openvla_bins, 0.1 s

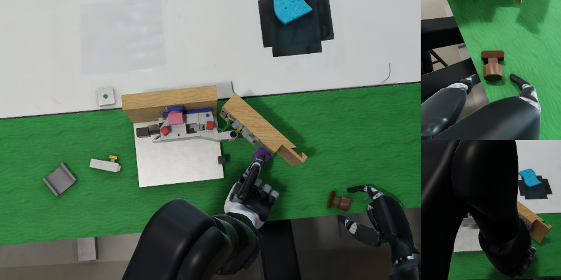R 275 134 1200, -67 -12 74, 32 -94 14, 49, tips 6 90 174, 8 155 188, -6 94 121, -25 98 124, -43 98 120. L 94 32 1112, 39 -91 16, -9 14 99, 9, tips 5 120 162, 5 156 166, 14 113 108, 34 116 106, 51 119 104. Camera 1218, 0 -13 -99

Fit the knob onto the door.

128 127 128 128 128 128 155 128 128 128 128 128 128 128 128 128 128 128 128 128 128 128 128 128 128 128 128 128 0 128 128 128 128 128 128 128 128 128 128 128 128 128 128 128
